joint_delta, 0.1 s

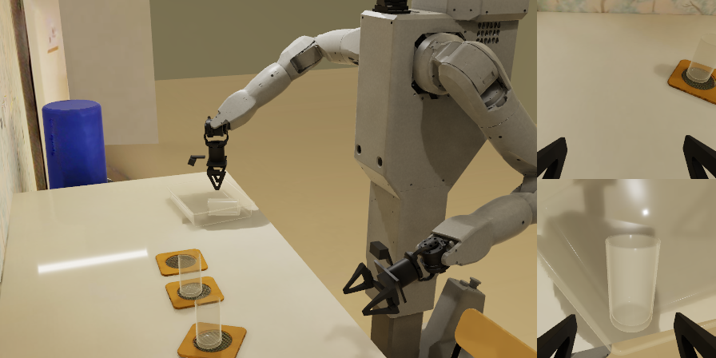R joints -24 -83 57 89 -125 -49 -34, 418 -594 130, 0 0 -100, -35 -94 0, 73. L joints -40 5 22 -122 11 17 17, 366 385 187, 93 -1 -38, -1 -100 0, 89. Torso joints -191. Base. Head -12 57. Camera 965 1438 912, -32 -88 -34, -94 34 0

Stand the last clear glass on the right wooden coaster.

R505504504485518500519501 B500500500
